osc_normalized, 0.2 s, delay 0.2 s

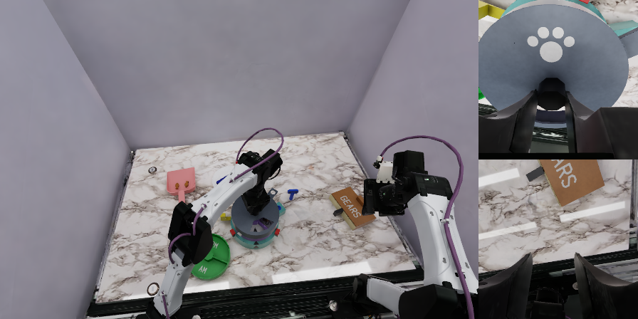R 219 -372 208, 42 -8 -91, -17 -98 1, 48. L 301 -4 142, 20 6 -98, 28 -96 0, 30. Camera -100 73 882, 65 -4 -76, -9 -100 -2

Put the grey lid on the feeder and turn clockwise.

[0.000, 0.000, 0.000, 0.000, 0.000, 0.000, 0.07, 0.000, 0.003, -0.001, 0.003, 0.001, 0.003, 0.68]
